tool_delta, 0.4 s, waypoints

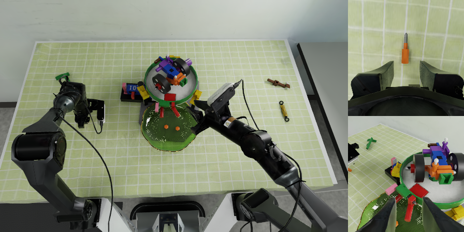R 80 576 291, -61 45 65, 72 -1 69, 26. L -354 819 353, -19 98 -1, -12 -1 99, 39. Camera 868, 3 91 41, 100 -3 0

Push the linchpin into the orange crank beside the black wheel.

R500500500500500500501 L501499511500500500501
